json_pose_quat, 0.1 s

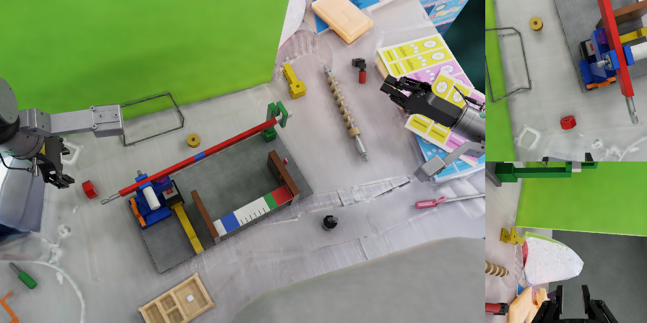R 430 -348 169, 79 62 -3, 2 2 100, 23. L 469 283 174, 6 -5 -100, -99 13 -6, 49. Camera 117 64 928, 32 -11 -94, -32 -95 0
{"right": {"position": [0.430, -0.348, 0.169], "rotation": [0.304, 0.314, 0.645, 0.627], "gripper": 0.023}, "left": {"position": [0.469, 0.283, 0.174], "rotation": [0.006, -0.660, 0.751, -0.036], "gripper": 0.049}}

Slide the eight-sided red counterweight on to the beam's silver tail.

{"right": {"position": [0.429, -0.347, 0.168], "rotation": [0.303, 0.314, 0.646, 0.627], "gripper": 0.022}, "left": {"position": [0.469, 0.286, 0.140], "rotation": [0.001, -0.695, 0.718, -0.024], "gripper": 0.050}}
